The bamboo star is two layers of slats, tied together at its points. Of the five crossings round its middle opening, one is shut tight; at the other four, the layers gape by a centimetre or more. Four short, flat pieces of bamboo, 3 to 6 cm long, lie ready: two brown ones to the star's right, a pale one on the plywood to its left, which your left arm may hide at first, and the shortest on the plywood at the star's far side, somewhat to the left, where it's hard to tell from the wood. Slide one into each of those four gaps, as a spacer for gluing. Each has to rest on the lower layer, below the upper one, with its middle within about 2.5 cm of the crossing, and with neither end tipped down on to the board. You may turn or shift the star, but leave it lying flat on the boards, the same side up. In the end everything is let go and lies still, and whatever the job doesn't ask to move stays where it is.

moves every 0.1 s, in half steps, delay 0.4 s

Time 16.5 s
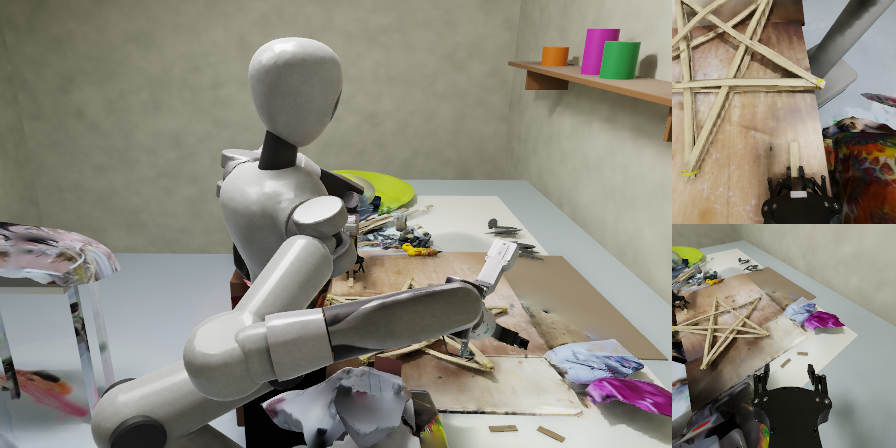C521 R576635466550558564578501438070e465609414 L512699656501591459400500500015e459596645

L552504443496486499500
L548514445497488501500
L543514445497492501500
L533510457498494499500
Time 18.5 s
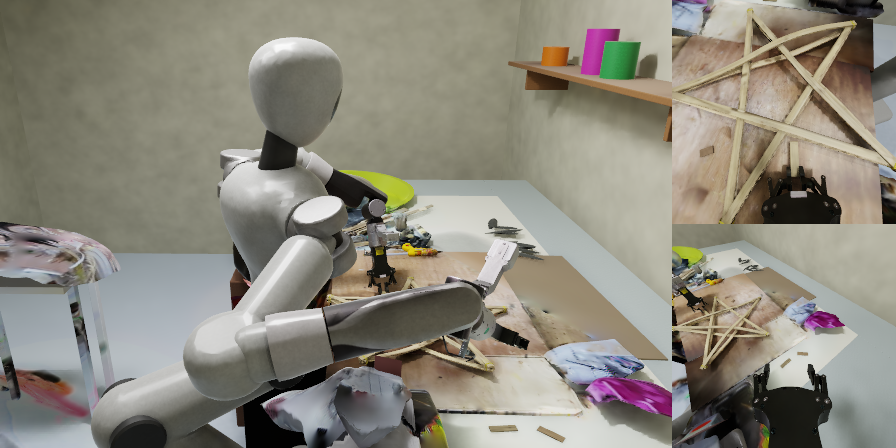C521 R576635466550558564578501438070e465609414 L537698628512589457404500473015e465594643

L506502473
L505502477
L504502486
L500502493
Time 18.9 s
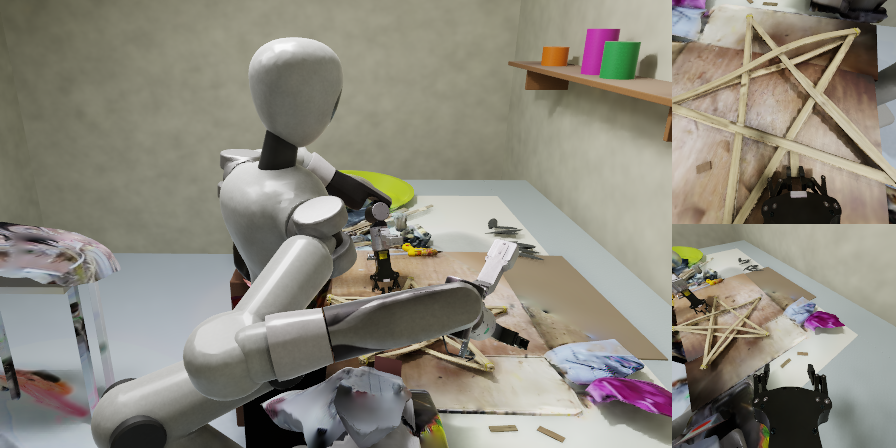C521 R576635466550558564578501438070e465609414 L539698620512589457404500473015e467593642

hold
hold
hold
hold
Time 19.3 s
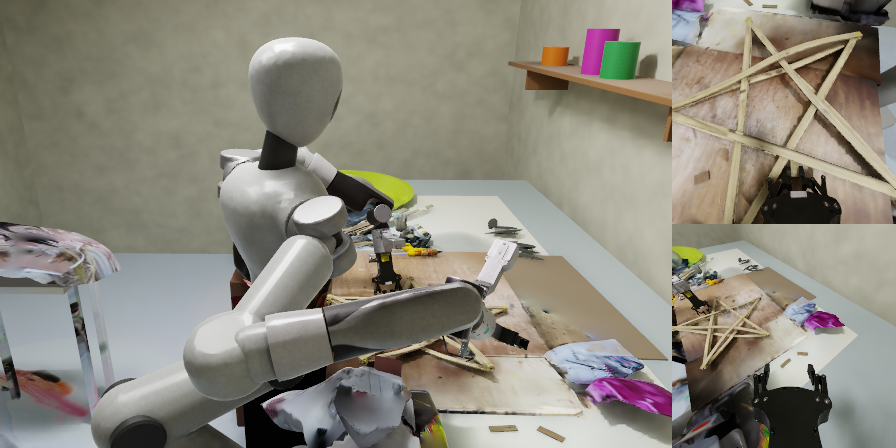C521 R576635466550558564578501438070e465609414 L540698617512589457404500473015e468594642

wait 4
L496500499
L494502498
L496502502500498500514
L498500503500498500507
hold
hold
hold
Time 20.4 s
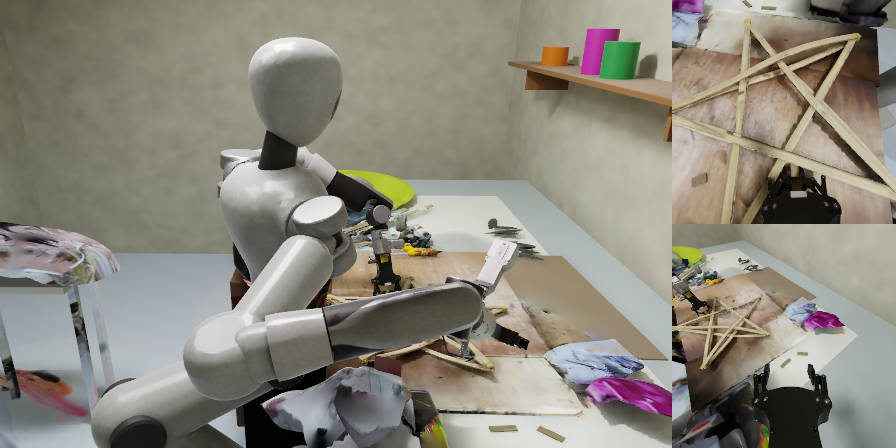C521 R576635466550558564578501438070e465609414 L540698616512589456404500473016e467594642

hold
L498496513
L496494524500496500500
L509476523501484498500
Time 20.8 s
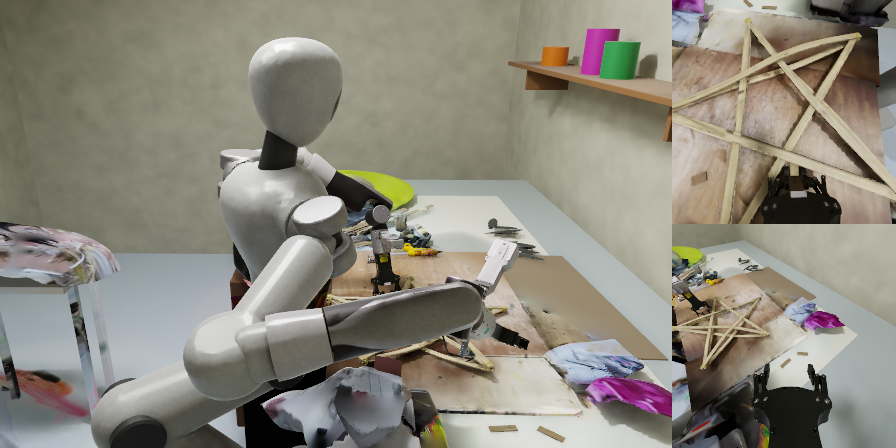C521 R576635466550558564578501438070e465609414 L539698616512589456404500473022e467594642

L522460514499472497500
L535456508499458494506
L539462509499450494506
L537476505498446496505
L537490505498446496500
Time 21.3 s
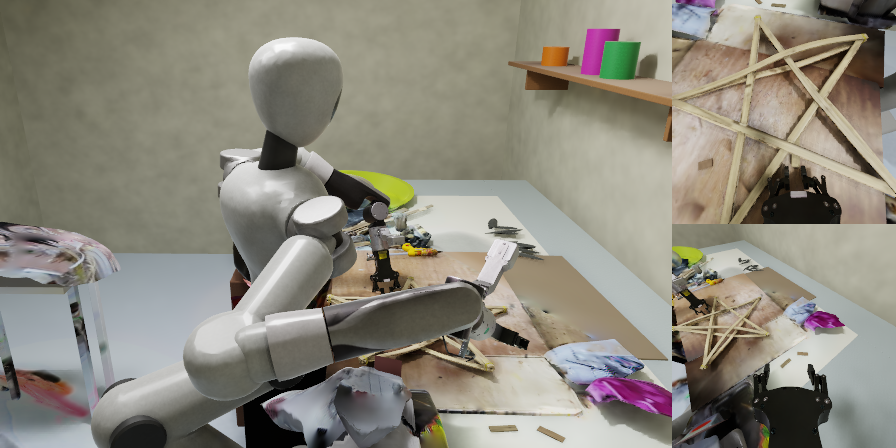C521 R576635466550558564578501438070e465609414 L540696620516589458407500464022e464592643

L534498503498446496500
L534500503498446496500e479538503
L532500502498446496500e483544501
L532502499496444495500
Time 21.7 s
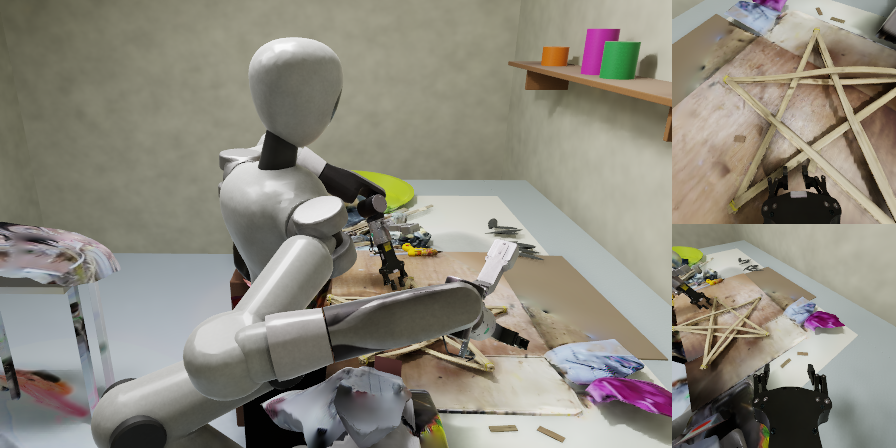C521 R576635466550558564578501438070e465609414 L548690622532588465424502435027e459590645

L533502500496446495500
L534504499496448495500
L538506496498452496500
L538506493497456498500
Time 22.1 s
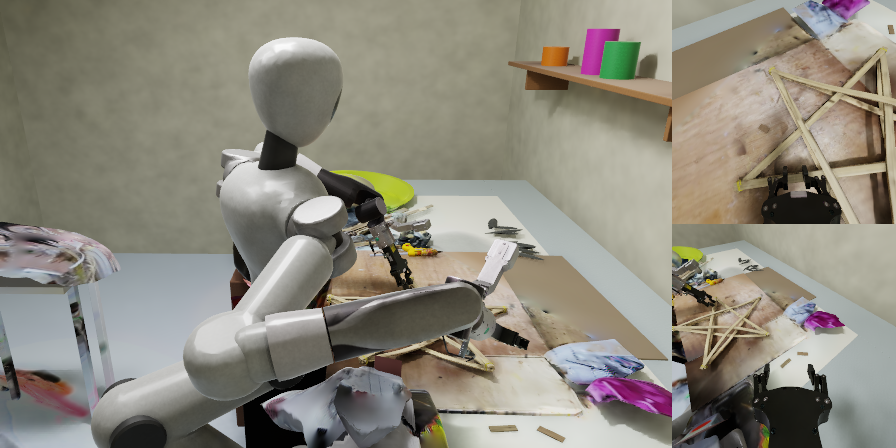C521 R576635466550558564578501438070e465609414 L556689625548586485463504407027e456597646

L542506498496458495500
L544506502498460496500e536546471
L546510503498462496500e542546465
L549510498496460495500
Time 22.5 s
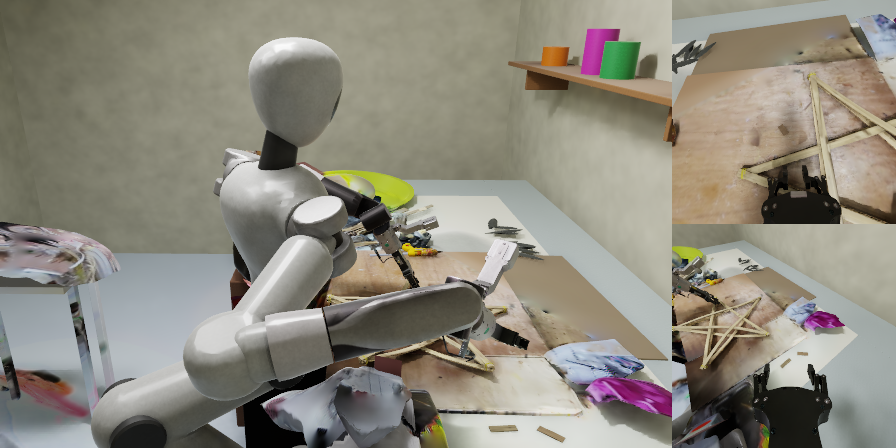C521 R576635466550558564578501438070e465609414 L562690626552585502498504400027e457604644

L543510500498464496500
L542508498498468496500
L531508501498476499500
L523504498498484499500
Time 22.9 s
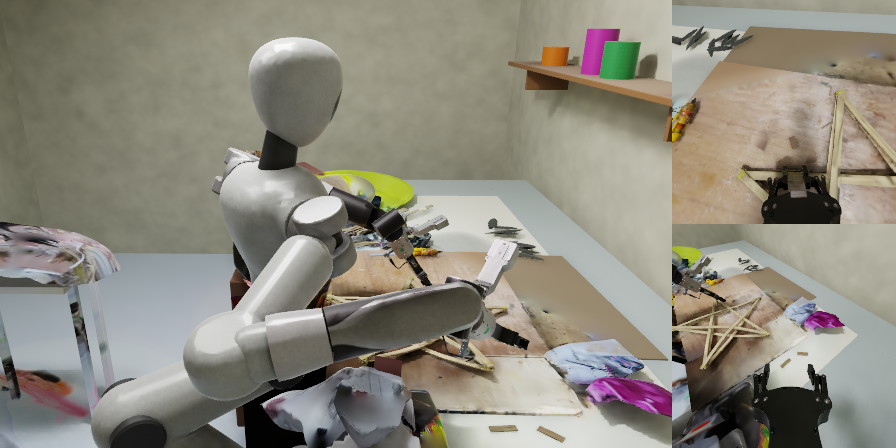C521 R576635466550558564578501438070e465609414 L572691629551584519532502405027e466613638

L513500499499492497500
L507500497
hold
hold
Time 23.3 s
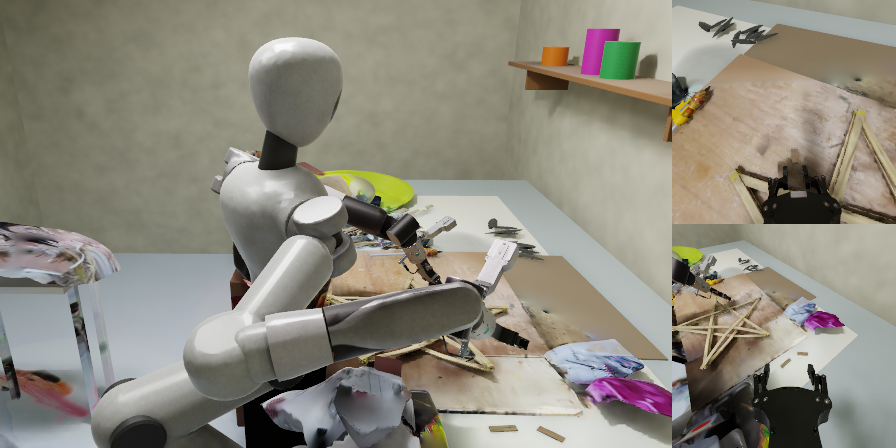C521 R576635466550558564578501438070e465609414 L579693629547583529551501414027e474617631

hold
L509512501
L514524504
L514530504
L514532504500498500500
L508528503
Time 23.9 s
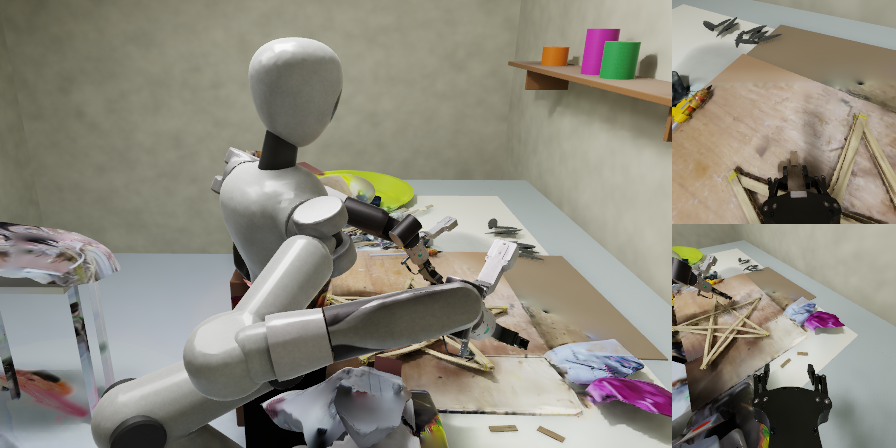C521 R576635466550558564578501438070e465609414 L580693629547583530553500415027e476618630

L502524501
L500512500
L500504500
L498504499
